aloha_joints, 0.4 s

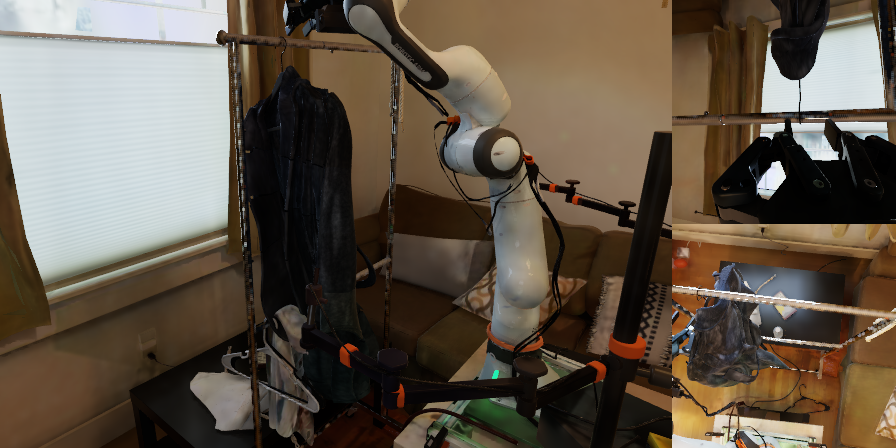R joints 22 12 35 -34 -62 87 39, 526 231 1206, 85 -23 -47, 26 96 0, 44. Camera -302 1075 1098, 61 -73 -31, -77 -64 0
[0.376, 0.202, 0.602, -0.599, -1.088, 1.512, 0.683, 0.50]

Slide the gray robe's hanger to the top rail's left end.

[0.392, 0.219, 0.602, -0.575, -1.105, 1.507, 0.680, 0.50]
